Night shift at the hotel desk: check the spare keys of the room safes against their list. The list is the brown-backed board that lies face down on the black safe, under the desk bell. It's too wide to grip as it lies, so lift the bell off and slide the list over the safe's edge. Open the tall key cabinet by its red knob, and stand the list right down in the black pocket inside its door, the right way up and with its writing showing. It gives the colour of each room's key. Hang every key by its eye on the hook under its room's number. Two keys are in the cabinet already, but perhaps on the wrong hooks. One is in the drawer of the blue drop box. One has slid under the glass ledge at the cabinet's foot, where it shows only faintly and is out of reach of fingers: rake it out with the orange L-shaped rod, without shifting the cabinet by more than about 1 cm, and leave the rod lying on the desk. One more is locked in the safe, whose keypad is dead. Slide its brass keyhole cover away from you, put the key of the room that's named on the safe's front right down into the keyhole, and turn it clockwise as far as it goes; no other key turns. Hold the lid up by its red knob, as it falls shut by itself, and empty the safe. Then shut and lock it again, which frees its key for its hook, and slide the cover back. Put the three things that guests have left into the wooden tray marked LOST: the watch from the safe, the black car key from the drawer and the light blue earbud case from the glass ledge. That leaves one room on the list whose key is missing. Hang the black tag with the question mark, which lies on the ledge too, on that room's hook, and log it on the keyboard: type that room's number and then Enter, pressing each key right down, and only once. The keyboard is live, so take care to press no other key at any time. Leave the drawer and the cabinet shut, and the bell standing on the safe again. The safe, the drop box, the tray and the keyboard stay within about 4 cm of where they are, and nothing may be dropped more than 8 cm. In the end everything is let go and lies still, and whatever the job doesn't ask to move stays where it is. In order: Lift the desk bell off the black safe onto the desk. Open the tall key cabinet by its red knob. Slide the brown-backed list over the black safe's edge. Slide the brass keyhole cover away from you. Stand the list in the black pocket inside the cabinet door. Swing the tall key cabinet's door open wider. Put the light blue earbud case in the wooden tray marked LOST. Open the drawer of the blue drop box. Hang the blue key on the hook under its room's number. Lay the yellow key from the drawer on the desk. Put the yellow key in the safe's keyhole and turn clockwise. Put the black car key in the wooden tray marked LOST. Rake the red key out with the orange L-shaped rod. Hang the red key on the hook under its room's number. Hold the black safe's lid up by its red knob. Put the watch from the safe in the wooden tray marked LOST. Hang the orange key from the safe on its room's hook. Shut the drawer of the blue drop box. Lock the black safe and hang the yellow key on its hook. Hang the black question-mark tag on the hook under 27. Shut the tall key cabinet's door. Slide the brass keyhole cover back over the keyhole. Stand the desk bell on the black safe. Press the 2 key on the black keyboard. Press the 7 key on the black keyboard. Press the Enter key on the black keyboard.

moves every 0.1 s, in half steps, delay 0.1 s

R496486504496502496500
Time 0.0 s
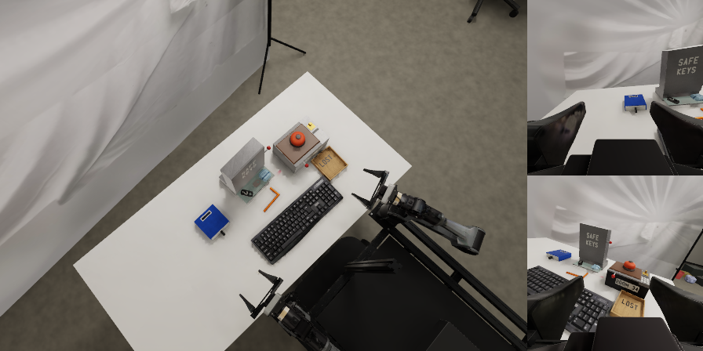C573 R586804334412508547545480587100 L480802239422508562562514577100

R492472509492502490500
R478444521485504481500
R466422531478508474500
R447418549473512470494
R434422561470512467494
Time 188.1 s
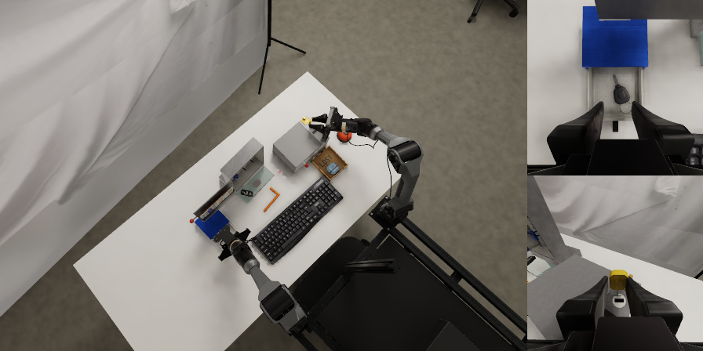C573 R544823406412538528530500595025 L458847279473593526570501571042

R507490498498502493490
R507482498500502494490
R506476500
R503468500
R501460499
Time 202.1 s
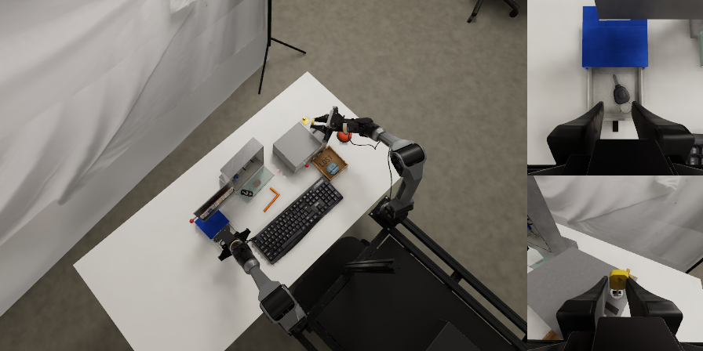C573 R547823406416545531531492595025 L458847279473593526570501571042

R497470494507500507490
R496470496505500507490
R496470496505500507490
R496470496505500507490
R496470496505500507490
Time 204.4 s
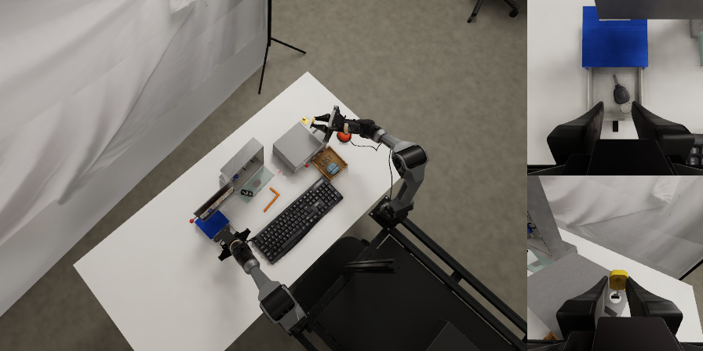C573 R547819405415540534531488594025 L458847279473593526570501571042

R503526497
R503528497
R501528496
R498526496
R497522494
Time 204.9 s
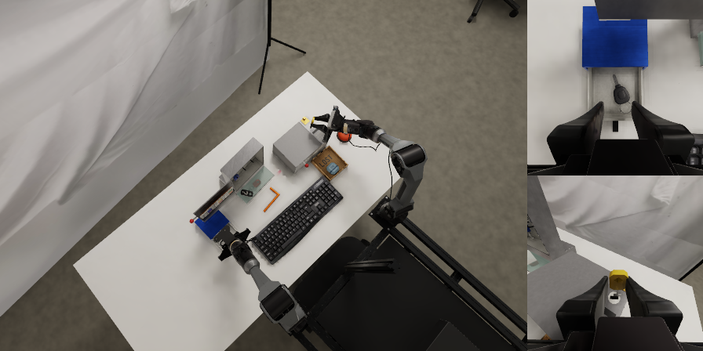C573 R547821406415539534532487594025 L458847279473593526570501571042

R497522494
R494520495
R495520493
R498520490
R499520489
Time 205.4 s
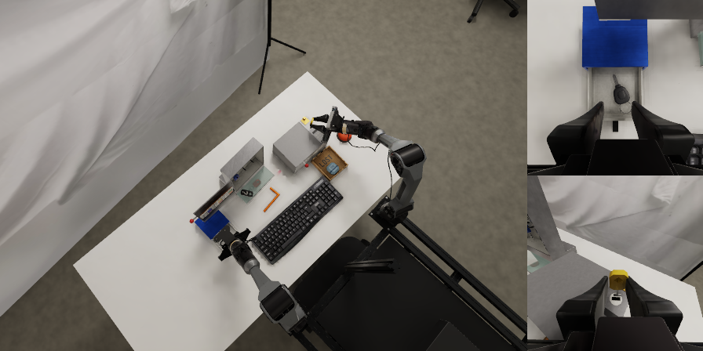C573 R546821405414539534532488594025 L458847279473593526570501571042

R501522487
R502524491496502499490
R504524496
R506526497493500499490
R506528497493500499490
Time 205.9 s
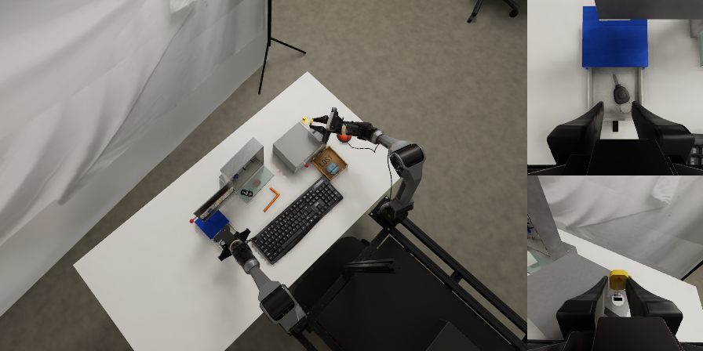C573 R545822405414538534532489594025 L458847279473593526570501571042

R504532498490498499490
R507532501489498501490
R509530505489500501490
R509532505489500501490
R509536505490500499490
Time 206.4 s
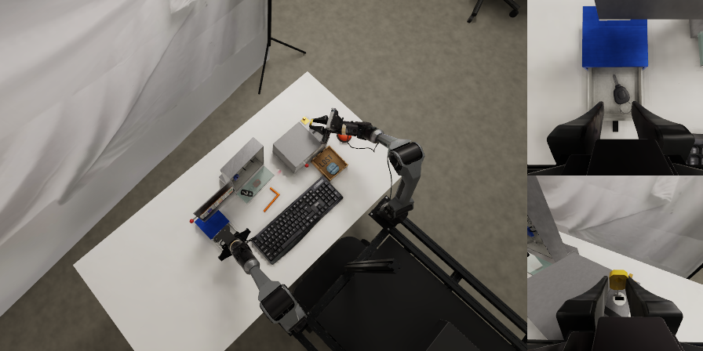C573 R545823405413537532532494594025 L458847279473593526570501571042

R510540507490498499490
R509540505493500496490
R510540504493500493490
R510538501494500492490
R511538499495500490490
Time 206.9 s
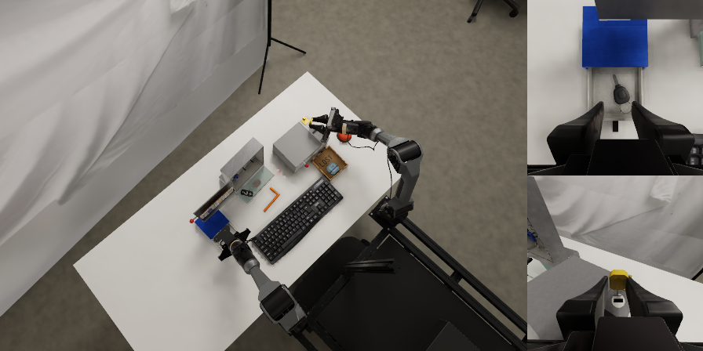C573 R545823406411534531532498595025 L458847279473593526570501571042

R511538499495502490490
R511538499495502490490
R511536499495500490490
R510534498494502492490
R508530497495502493490
R507530498495502493490
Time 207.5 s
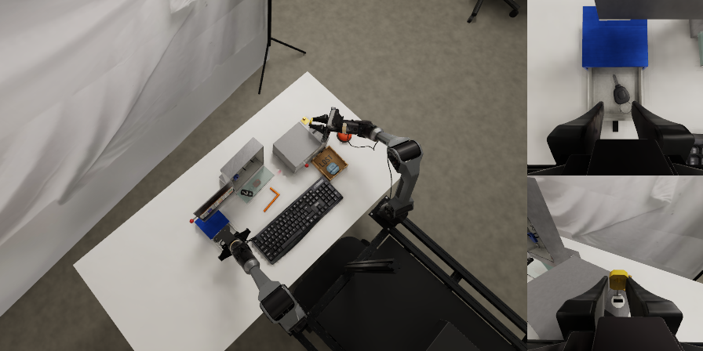C573 R545823406411533530531498595025 L458847279473593526570501571042

R507528498495502493490
R507526498495502493490
R507526498495502493490
R507526498495502493490
R507526498495502493490
R507526498495502493490
R507526498495502493490
R507526498495502493490
R507526498495502493490
R507526498495502493490
R507520498495502493490
R507516498495502493490
R507510498497502494490
R507506498498502493490
R507510498498500493490
R507514498498502493490
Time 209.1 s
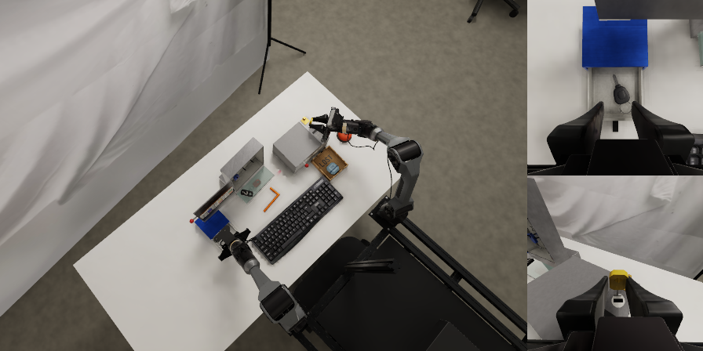C573 R545823406411534530531499595025 L458847279473593526570501571042

R504518498498502493490
R504522498498502493490
R504524498497502492490
R504528498497502492490
R504528498497502492490
R504526498497502492490
R504526498497502492490
R504526498497502492490
R504526498497502492490
R504526498497502492490
R504526498497502492490
R504526498497502492490
R504526498497502492490
R504526498497502492490
R504526498497502492490
R504526498497502492490
R504526498497502492490
R504520498497502492490
R504516498497502492490
R504510498497502492490
R504506498497502492490
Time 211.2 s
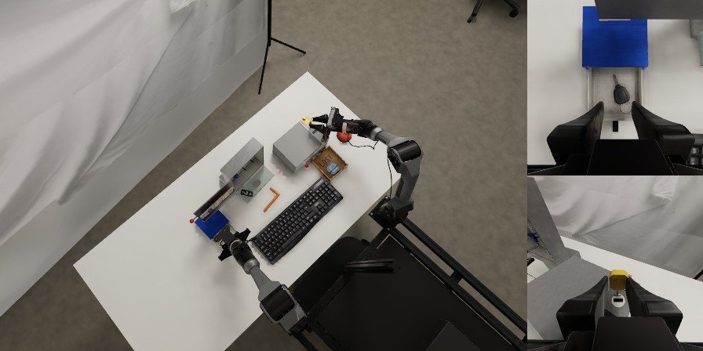C573 R545823406411535529531499595025 L458847279473593526570501571042

R504510498500502492490
R504516498498502493490
R504518498498502493490
R504522498498502493490
R503524500498502493490
R503528500498502490490
R503528500497502492490
R503526500497502492490
R504526498497502492490
R503526500497502492490
R503526500497502492490
R503526500497502492490
R503526500498502493490
R504526498498502493490
